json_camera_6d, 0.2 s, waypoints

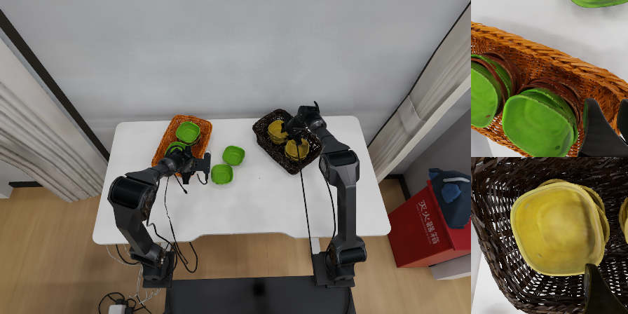R 214 -95 1232, -20 26 94, 40 90 -17, 27. L -179 39 1148, 0 13 99, -5 99 -13, 21. Camera 1152, -1 -50 -87
{"right": {"position": [0.214, -0.095, 1.232], "rotation": [0.895, -0.342, 0.285, 0.397, 0.903, -0.165], "gripper": 0.027}, "left": {"position": [-0.179, 0.039, 1.148], "rotation": [0.999, 0.046, -0.008, -0.047, 0.990, -0.134], "gripper": 0.021}}

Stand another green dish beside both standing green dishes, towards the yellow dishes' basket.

{"right": {"position": [0.214, -0.095, 1.232], "rotation": [0.896, -0.341, 0.285, 0.397, 0.903, -0.166], "gripper": 0.027}, "left": {"position": [-0.239, 0.019, 1.150], "rotation": [0.998, 0.057, -0.021, -0.059, 0.992, -0.110], "gripper": 0.026}}
